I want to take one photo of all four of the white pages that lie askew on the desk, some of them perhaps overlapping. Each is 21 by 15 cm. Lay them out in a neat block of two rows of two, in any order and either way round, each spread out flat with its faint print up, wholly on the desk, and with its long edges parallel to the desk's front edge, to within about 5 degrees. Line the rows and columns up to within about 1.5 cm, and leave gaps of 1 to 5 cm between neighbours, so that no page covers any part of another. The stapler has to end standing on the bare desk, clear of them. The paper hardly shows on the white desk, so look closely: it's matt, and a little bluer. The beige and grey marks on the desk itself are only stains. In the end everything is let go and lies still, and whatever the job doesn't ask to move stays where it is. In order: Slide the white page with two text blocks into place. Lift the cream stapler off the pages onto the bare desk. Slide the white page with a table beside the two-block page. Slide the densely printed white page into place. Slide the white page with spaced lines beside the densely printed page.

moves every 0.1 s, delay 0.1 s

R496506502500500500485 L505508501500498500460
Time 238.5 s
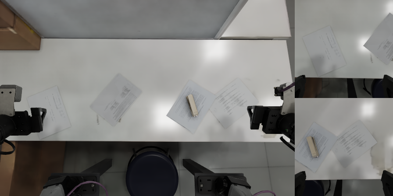C578 R585640271504587550600498496090 L405645268500588547600500500090

R492513504499499500485 L510516501500497500460
R486523505498499500492 L517527502500493500469
R482526507498498500500 L519529505503490500489
R482526507 L518527507505487500495
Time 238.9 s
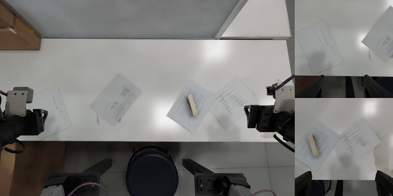C578 R582645273502588547600499499075 L410653266500591542600500501043

R484524509501500499500 L516526510506484501500
R484524510501500499500 L516527512507482501500
R484523511501500499500 L515527512507481501500
R484524511500500499500 L515527512507479500500
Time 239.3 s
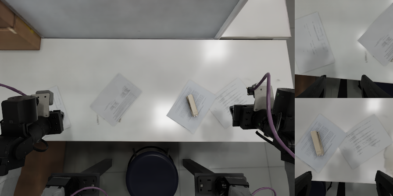C578 R574656275500590544600499503075 L419667266494591540599502511040

R483526511499500499500 L514526512508477500500
R484528511498499499500 L515527512507478500500
R483531511498499499500 L515532512506477500500
R483532511497499499500 L515534512505476500500
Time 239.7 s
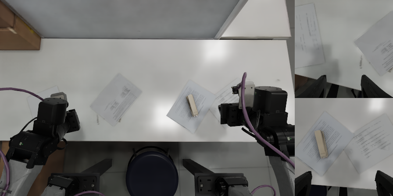C578 R569664277499590543600498506075 L425676267488590541597502524040

R484530511498499499500 L513531511506477500500
R483530512497498499500 L513531510506476500500
R482532511497498499500 L513532510506475500500
R483530510497498499500 L512529509506477500500
